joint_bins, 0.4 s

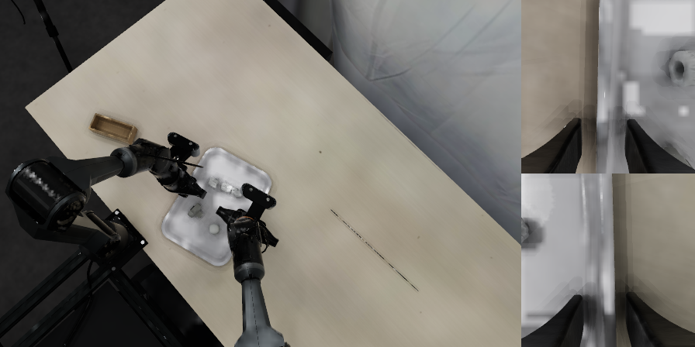R joints 58 134 -96 1 44 40, 268 109 16, 13 18 -98, 30 -95 -13, 30. L joints 7 93 -30 -19 31 7, 211 289 22, 5 -13 -99, 31 -94 14, 30. Camera 221 10 1023, 15 17 -97, 73 -68 0

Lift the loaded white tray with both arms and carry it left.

124 105 135 129 145 124 78 141 98 113 143 174 122 78
